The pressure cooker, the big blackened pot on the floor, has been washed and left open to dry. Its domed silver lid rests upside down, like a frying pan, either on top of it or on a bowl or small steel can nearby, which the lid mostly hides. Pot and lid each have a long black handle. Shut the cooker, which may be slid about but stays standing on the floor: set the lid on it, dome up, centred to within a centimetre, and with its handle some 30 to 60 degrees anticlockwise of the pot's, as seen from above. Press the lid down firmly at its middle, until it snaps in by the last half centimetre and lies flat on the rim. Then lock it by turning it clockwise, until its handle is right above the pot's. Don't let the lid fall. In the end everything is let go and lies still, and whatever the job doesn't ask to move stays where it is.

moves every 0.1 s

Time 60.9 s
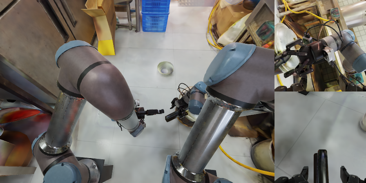C561 R562729329465593485462500592065 L539693319600502506503404472066

R500434500
R500449500
R500465499
R500480499
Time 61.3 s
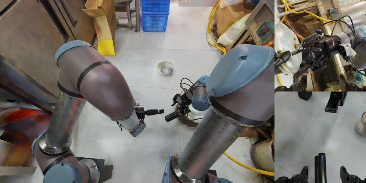C561 R562717329465593485462500592065 L539693319600502506503404472066

R500490499
R500495500
R500497500
hold
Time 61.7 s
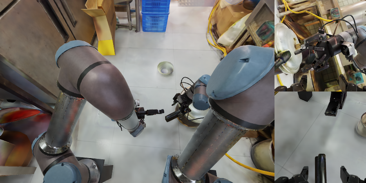C561 R562714329465593485462500592065 L539693319600502506503404472066

hold
hold
hold
hold
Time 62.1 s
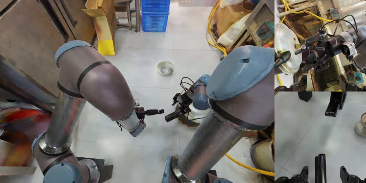C561 R562714329465593485462500592065 L539693319600502506503404472066

hold
hold
hold
hold
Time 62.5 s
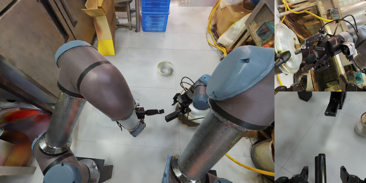C561 R562714329465593485462500593065 L539693319600502506503404472066

hold
hold
hold
hold
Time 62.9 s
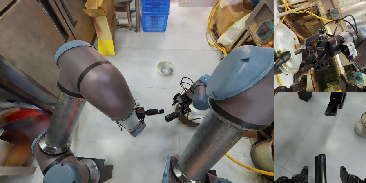C561 R562714329465593485462500593065 L539693319600502506503404472066

done
